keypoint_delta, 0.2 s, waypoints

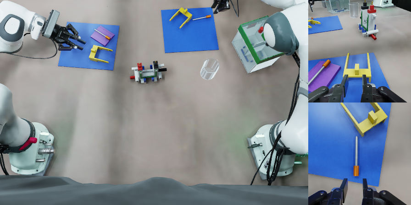R 312 1080 817, -22 97 -6, -24 1 97, 30. L -333 1072 608, 83 51 -22, -26 1 -97, 29. Camera 1146, 1 96 29, 100 -1 0

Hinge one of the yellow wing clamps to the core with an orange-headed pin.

R498529498492499495489498504 L520510494500500504498501495
